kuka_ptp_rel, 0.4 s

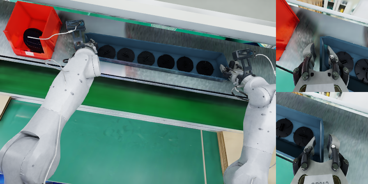R joints 33 -58 -25 -23 20 -30 48, 706 -419 459, 89 23 -39, 29 -95 10, 38. L joints 136 85 -113 -48 -79 29 -18, 742 240 461, 91 24 -35, 29 -95 10, 37. Camera 148 24 1016, 54 -6 -84, 7 -99 11

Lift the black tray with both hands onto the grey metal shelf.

R: PTP_REL {A1 2.27, A2 2.17, A3 -0.15, A4 -3.98, A5 -0.27, A6 1.52, A7 0.93}
R: GRIP(38.3)
L: PTP_REL {A1 -3.08, A2 -0.71, A3 -0.19, A4 -3.61, A5 -0.34, A6 0.83, A7 0.32}
L: GRIP(38.0)
